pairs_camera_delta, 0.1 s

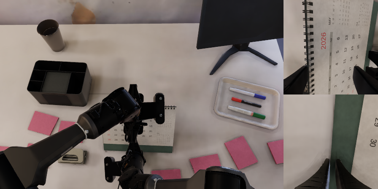R -26 204 827, -1 -14 99, -4 -99 -14, 7. L -16 66 735, 12 19 98, -2 98 -19, 67. Camera 849, -2 -44 -90

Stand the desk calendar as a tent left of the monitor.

R: position x=+11 y=-5 z=+7 rotation rx=+0.5 ry=+1.4 rz=+1.0 | L: position x=-5 y=+21 z=-10 rotation rx=-1.1 ry=-1.0 rz=+0.0 grip=-1
